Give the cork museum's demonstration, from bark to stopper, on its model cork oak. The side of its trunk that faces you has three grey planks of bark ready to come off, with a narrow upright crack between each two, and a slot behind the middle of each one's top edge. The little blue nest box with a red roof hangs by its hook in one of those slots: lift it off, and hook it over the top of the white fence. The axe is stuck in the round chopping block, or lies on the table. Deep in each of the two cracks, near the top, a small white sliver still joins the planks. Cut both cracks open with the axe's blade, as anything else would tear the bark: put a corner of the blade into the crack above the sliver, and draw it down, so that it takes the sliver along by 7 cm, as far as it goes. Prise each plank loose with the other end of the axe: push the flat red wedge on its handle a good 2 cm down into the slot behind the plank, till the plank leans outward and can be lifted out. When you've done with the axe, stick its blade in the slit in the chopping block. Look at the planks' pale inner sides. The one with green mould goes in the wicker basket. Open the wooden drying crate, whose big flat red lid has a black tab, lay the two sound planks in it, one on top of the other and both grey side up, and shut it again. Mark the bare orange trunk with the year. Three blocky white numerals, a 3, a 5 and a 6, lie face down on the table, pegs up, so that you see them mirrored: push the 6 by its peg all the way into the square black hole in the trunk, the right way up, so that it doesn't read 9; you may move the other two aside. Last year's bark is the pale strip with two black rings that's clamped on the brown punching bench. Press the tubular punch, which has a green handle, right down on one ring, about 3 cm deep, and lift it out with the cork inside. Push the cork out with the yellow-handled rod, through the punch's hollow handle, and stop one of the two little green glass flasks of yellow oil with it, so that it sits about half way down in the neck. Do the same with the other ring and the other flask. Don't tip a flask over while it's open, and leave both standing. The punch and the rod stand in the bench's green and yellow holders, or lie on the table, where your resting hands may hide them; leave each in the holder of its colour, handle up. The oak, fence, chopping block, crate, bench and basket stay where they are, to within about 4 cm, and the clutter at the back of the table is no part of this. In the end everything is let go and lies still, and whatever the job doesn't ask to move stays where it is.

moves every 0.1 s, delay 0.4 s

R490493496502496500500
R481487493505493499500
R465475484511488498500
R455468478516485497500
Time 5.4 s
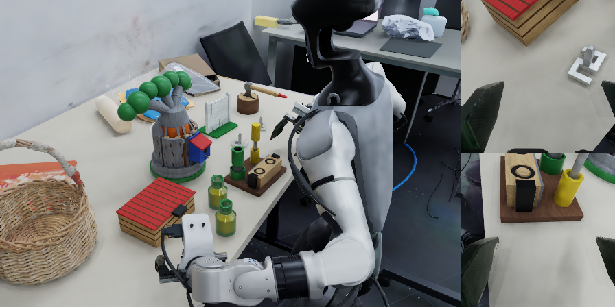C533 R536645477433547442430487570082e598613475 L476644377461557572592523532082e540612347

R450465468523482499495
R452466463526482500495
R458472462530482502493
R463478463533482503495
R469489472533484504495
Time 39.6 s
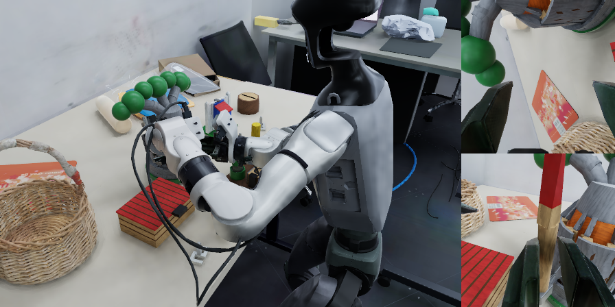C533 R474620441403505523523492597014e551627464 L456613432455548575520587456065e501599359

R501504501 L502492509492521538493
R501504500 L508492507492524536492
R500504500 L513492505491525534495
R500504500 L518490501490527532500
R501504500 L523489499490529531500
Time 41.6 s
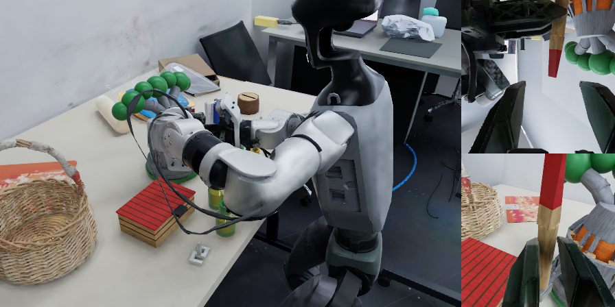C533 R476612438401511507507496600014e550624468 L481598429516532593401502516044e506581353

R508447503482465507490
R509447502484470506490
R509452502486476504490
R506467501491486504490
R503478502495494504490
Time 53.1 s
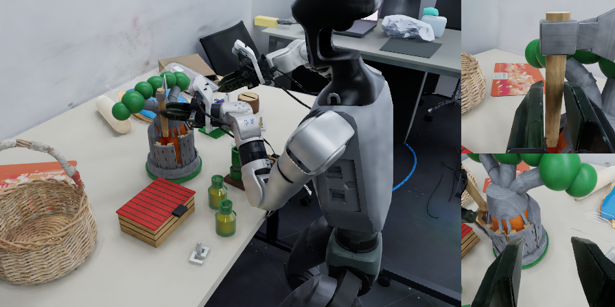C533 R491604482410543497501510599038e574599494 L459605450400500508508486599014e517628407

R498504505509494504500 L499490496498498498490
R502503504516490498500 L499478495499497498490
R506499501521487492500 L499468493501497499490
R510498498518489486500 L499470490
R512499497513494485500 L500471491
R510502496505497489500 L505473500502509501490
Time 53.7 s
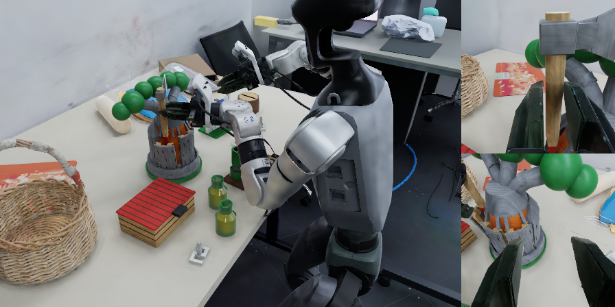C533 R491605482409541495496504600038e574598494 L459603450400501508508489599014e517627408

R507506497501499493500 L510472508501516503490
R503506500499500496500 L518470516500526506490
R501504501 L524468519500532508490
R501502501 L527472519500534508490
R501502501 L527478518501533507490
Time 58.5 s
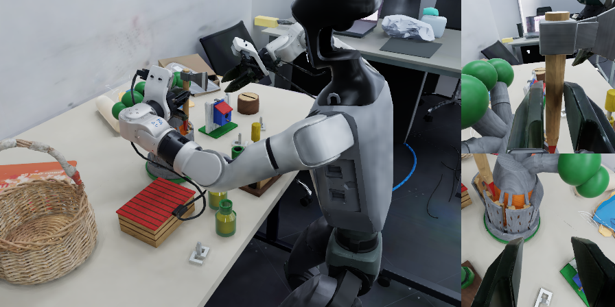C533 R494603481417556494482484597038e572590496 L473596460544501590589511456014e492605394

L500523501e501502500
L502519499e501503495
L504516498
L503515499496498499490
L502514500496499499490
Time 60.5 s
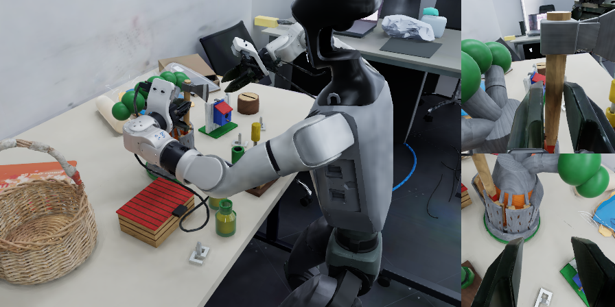C533 R494603481417556494482484597038e572590496 L473603461542501591590511458014e492607392

L520492508490497503490
L509492505482504505490
L492499506486504504490
L484517507491500500490
L485519505496498499490
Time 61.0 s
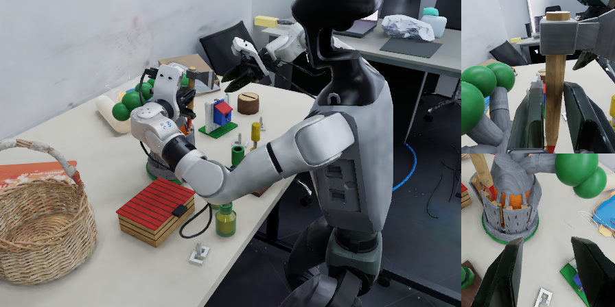C533 R494603481417556494482484597038e572590496 L478595461538502593592513463014e492606388

L492509502
L497503500
L499502501
L499502501
L499501501
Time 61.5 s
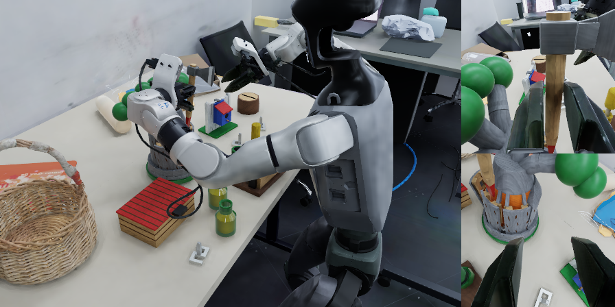C533 R494603481417556494482484597038e572590496 L476595464541515590590510458014e490601392

hold
hold
hold
hold
hold
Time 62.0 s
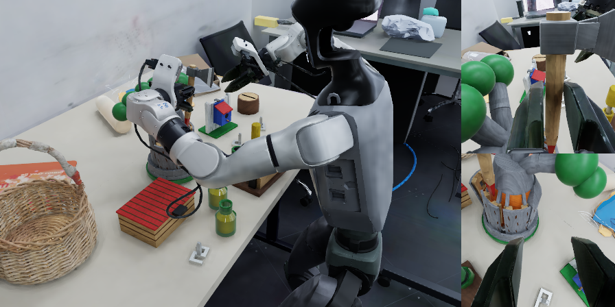C533 R494603481417556494482484597038e572590496 L476596464540516590590511458014e490601392

L500502498501499500490
L501504495501498501490
L501503495
L500498497
L500500499
L499504499
L499507499
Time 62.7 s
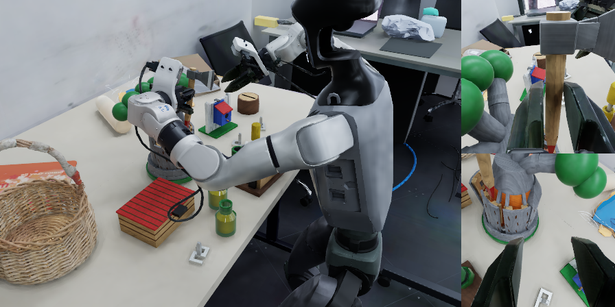C533 R494603481417556494482484597038e572590496 L476598463539517591590511459014e490602391

L498509499
L498513498
L498515498
L498518499
L498519499
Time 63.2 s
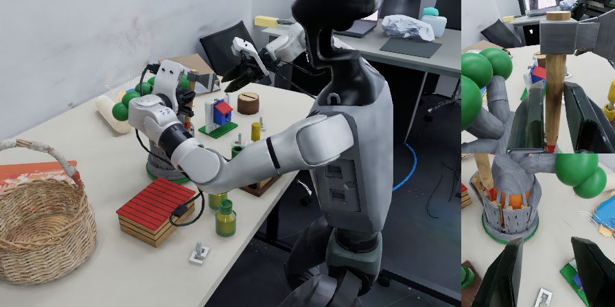C533 R494603481417556494482484597038e572590496 L476599463539516591590512459014e491603390

L500516497
L502516496
L501515496497498498490
L500515497496498497490
L499514498496498496490
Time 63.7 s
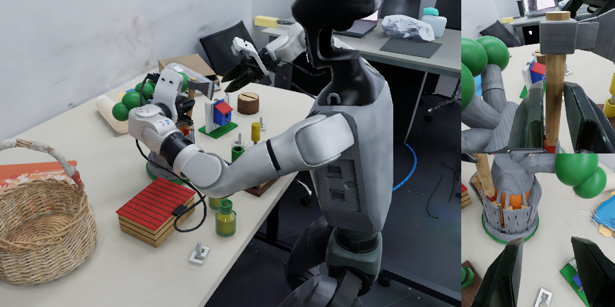C533 R494603481417556494482484597038e572590496 L476603463540514591590514458014e491605390

L499514498495498496490
L499514498495498496490
L499514498495499496490
L499514498496499496490
L499514497496499496490
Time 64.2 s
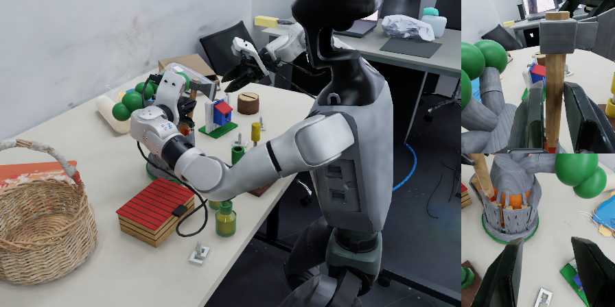C533 R494603481417556494482484597038e572590496 L477603462540512591589517459014e492606389

L499506498496499497490
L499499499497499497490
L499491499498499498490
L500485499499500500490
L501478499501501501490
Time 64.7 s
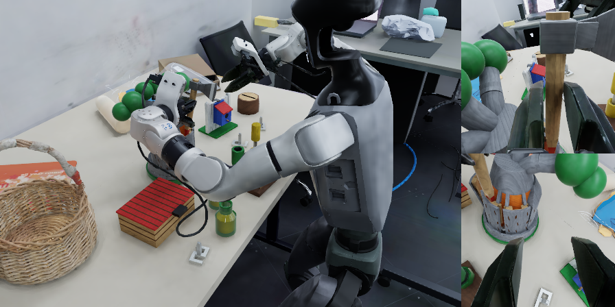C533 R494603481417556494482484597038e572590496 L477603462539513591590517459014e492606389

L502471499504502503490
L506471498510497500490
L510473497514493497490
L501487491508493488490
L493484486505498484490
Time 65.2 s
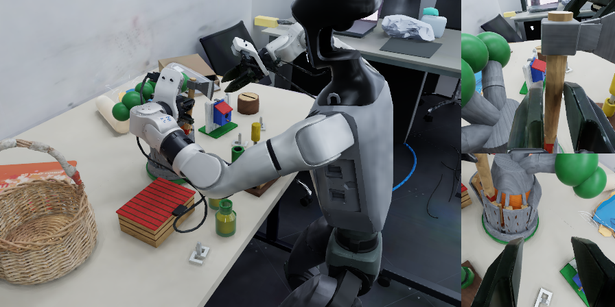C533 R494603481417556494482484597038e572590496 L475603463537518591591510460014e491605389

L484490492503499488490
L483504501501500493490
L488506504
L494506502
L498503499
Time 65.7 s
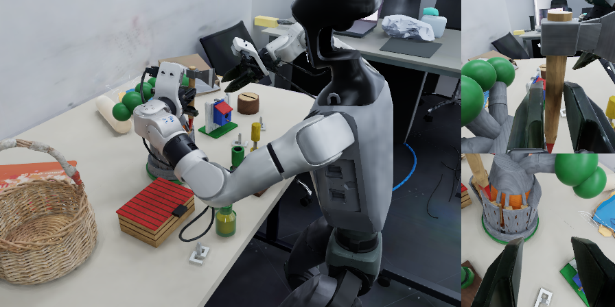C533 R494603481417556494482484597038e572590496 L476595460533504594594506467014e492606386

hold
hold
L500502499498499501490
L501504498496498503490
L502503498496498502490
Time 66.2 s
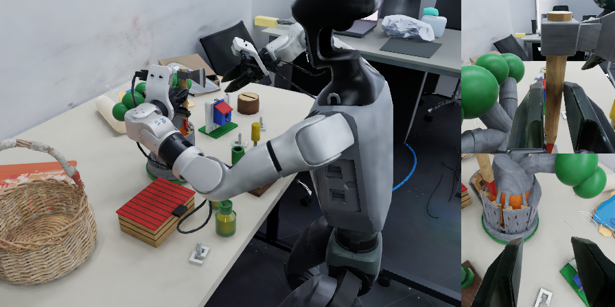C533 R494603481417556494482484597038e572590496 L472596461533502594594503467014e491605388

L501502499
L500505500
L499508500
L499510500
L499511500
L499513499
L499516499
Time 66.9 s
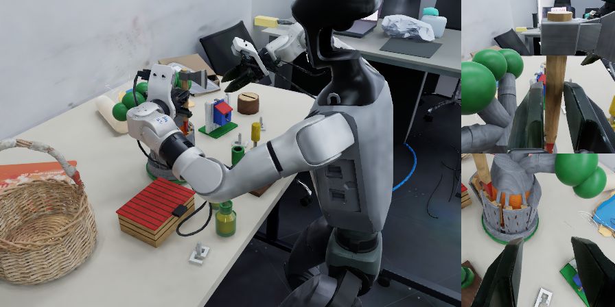C533 R494603481417556494482484597038e572590496 L473597460532506595595503468014e492605387

L499518500
L499519500
L502517498
L504518497
L503518497496499498490
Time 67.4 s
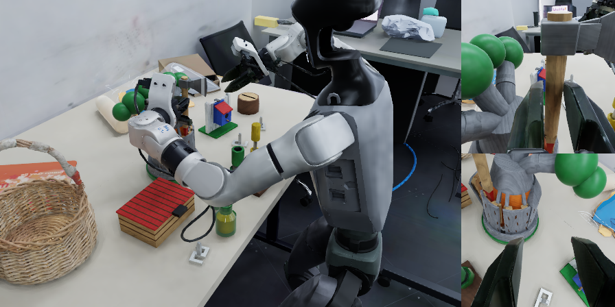C533 R494603481417556494482484597038e572590496 L472602460531505595595504469014e492608387

L502517498495500497490
L501517498495500496490
L500517498494499496490
L500517499494499496490
L500517499494499496490
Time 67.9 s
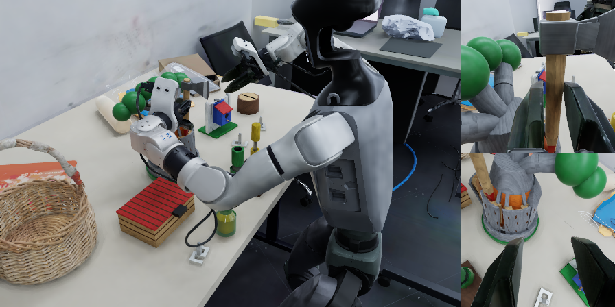C533 R494603481417556494482484597038e572590496 L473602460532502595594509468014e493609386

L500517498494500496490
L500517498494500496490
L500509499495500497490
L500501499496500497490
L500494499498500498490
L501487498500500499490
L501481498501500501490
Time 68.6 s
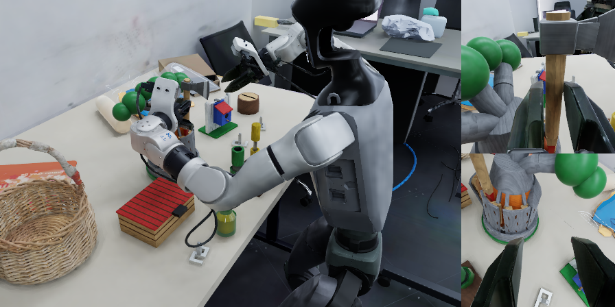C533 R494603481417556494482484597038e572590496 L473602460532502595594509468014e493609386

L501473498504501502490
L509474497508497503490
L517475496512494503490
L515489492505500502490
L507489490500509502490
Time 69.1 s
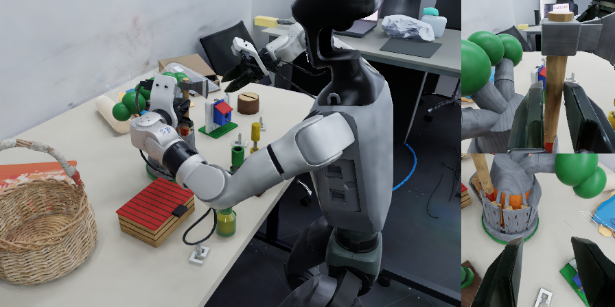C533 R494603481417556494482484597038e572590496 L473602460530507595595504470014e493608386

L494494495500508502490
L487507502500503499490
L490511504
L494506502
L498501499
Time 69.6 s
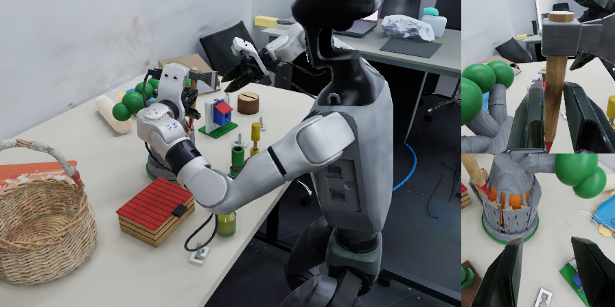C533 R494603481417556494482484597038e572590496 L477594458533501594594512467014e493608383

hold
hold
hold
L500500500497499501490
L500501500494498501490
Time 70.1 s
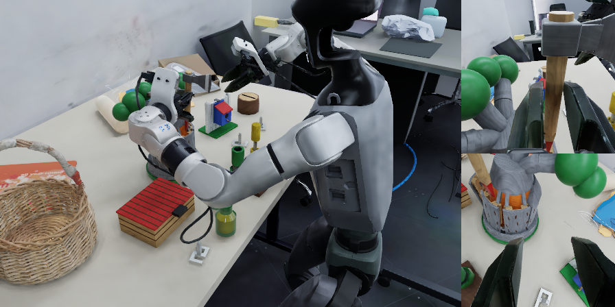C533 R494603481417556494482484597038e572590496 L475596459534501594593511466014e492607386

L500501501495498501490
L500501501497499501490
L500504501
L499507500
L499509500
L499511500
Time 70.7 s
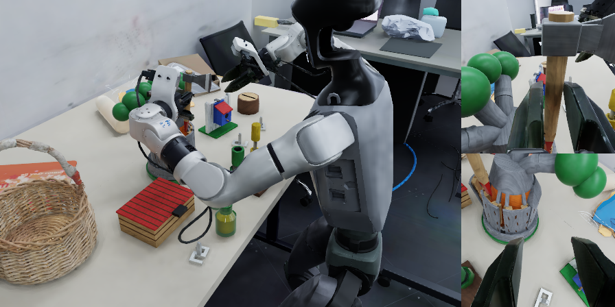C533 R494603481417556494482484597038e572590496 L474596459533506594594510467014e492606385

L499514501
L498516501
L498519501
L498520500
L501516498
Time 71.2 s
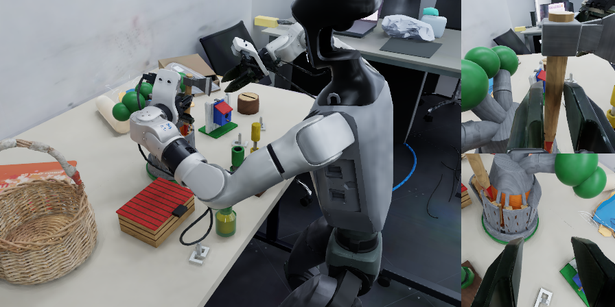C533 R494603481417556494482484597038e572590496 L474599459533507594594511467014e492607385

L503517497498499498490
L503517497496499497490
L502515498495499496490
L501515498495500496490
L501515499495500496490
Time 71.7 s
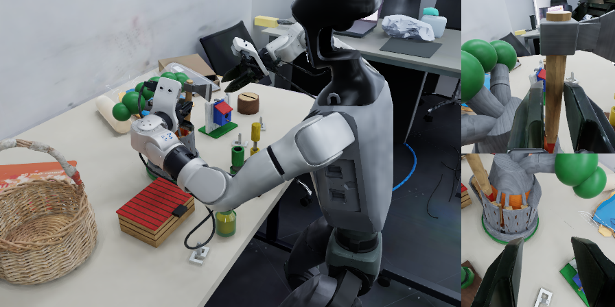C533 R494603481417556494482484597038e572590496 L475602459533503594593515467014e493609386

L500515498495500496490
L500515499495500496490
L500515499495500496490
L500515499495500496490
L500514499495500496490
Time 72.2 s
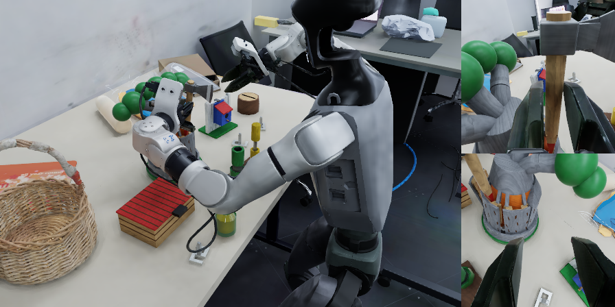C533 R494603481417556494482484597038e572590496 L475602459532503595593516468014e494610385

L501511501493502497490
L501509503491505498490
L501507505489507499490
L502505505489508499490
L502503504490508500490
L502500504491509500490
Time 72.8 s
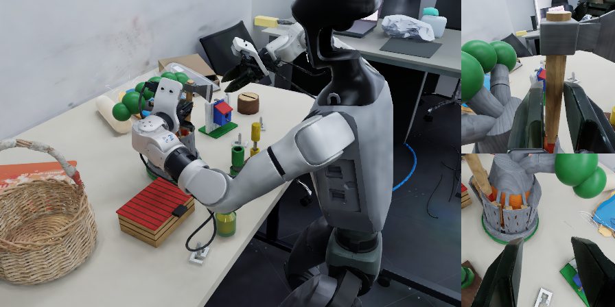C533 R494603481417556494482484597038e572590496 L475602459534504594593515466014e493609386

L502498504492509501490
L501496504493509501490
L501502502496506501490
L499507500498502501490
L499511499
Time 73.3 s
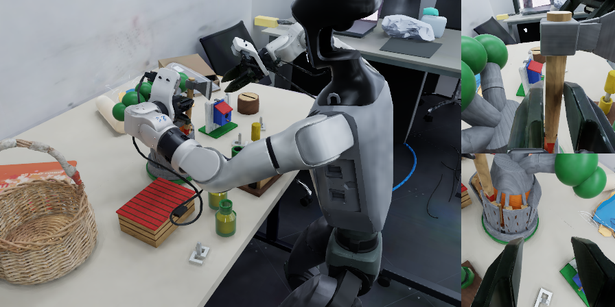C533 R494603481417556494482484597038e572590496 L475603462544518588588510454014e491603392

L500513500
L500514500
L500513500
L501513499
L503514497e500504491
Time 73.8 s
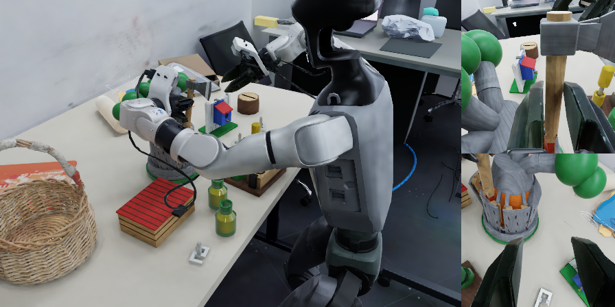C533 R494603481417556494482484597038e572590496 L475604463549522584585508448014e490599397

L502514497497499498490e499503491
L502513497496499498490
L500512498496499498490
L500512499496499498490
L499513498496499498490
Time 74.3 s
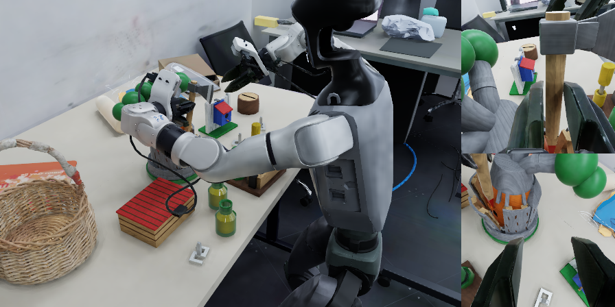C533 R494603481417556494482484597038e572590496 L476605463550520584584512447014e490601396

L499513498496499498490
L500512498496499498490
L500512499496499498490
L500503499496500497490
L501493500497500497490
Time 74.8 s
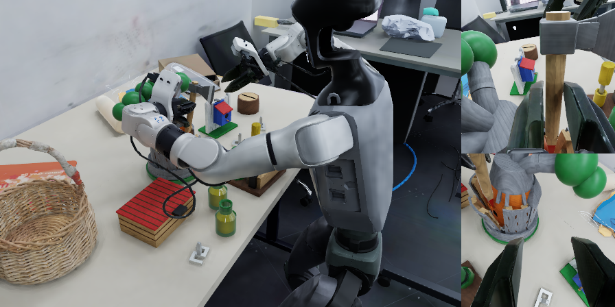C533 R494603481417556494482484597038e572590496 L476605462550520585584513448014e490600395

L502481500498500497490
L504471499500502498490
L508467497501503498490
L511468496502502498490
L510473505506494498490
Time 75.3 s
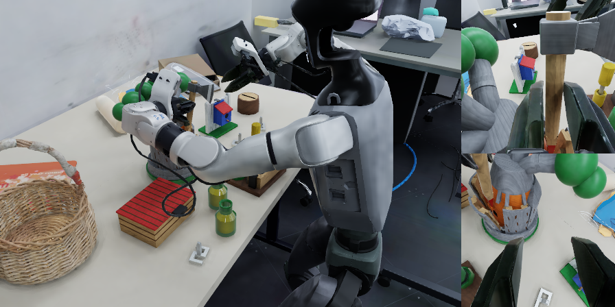C533 R494603481417556494482484597038e572590496 L476605463549521585585509449014e490599395

L510478515510489497490
L507484524513478497490
L502484529514470498490
L499484527513464499490
L496483523512462500490
